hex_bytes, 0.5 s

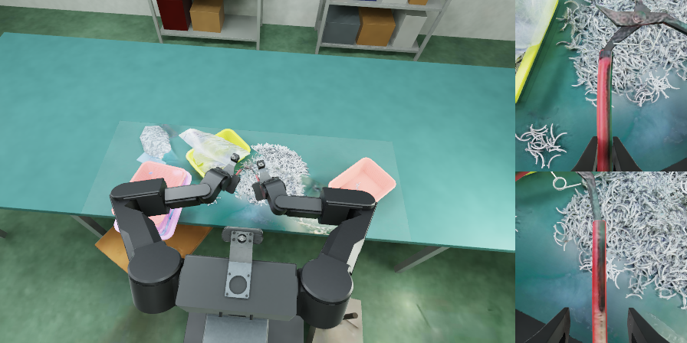R 42 1025 549, -18 85 49, 94 0 35, 37. L -77 1028 582, 27 85 46, 86 1 -51, 9. Camera 1229, 2 85 52, 100 -2 0

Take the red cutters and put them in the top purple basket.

7AC8A65317FE7F87FB9DB7926F47827D47788C2FFF
